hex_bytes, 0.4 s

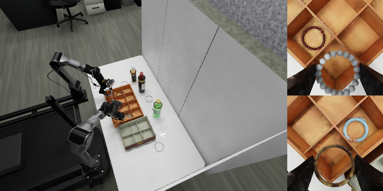R -196 1031 501, 8 97 22, 95 0 -32, 61. L -290 1031 723, 22 97 -10, -38 -1 -92, 66. Camera 1133, 0 83 55, 100 0 0

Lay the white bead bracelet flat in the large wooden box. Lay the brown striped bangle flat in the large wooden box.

8057FE8088008008006FA7FD8057FE8027FE80163F
